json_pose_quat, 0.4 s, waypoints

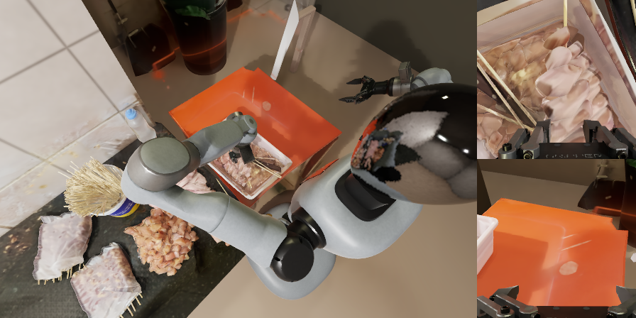R 300 -448 231, 75 33 -58, 39 -92 -3, 102. L 359 66 88, 4 -5 -100, 30 95 -3, 35. Camera 54 314 1003, 32 -25 -92, -61 -79 0
{"right": {"position": [0.300, -0.448, 0.231], "rotation": [0.103, -0.871, -0.171, -0.449], "gripper": 0.102}, "left": {"position": [0.359, 0.066, 0.088], "rotation": [0.024, 0.150, 0.988, -0.021], "gripper": 0.035}}

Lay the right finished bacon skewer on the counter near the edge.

{"left": {"position": [0.306, 0.193, 0.113], "rotation": [0.028, -0.078, 0.997, 0.011], "gripper": 0.000}}
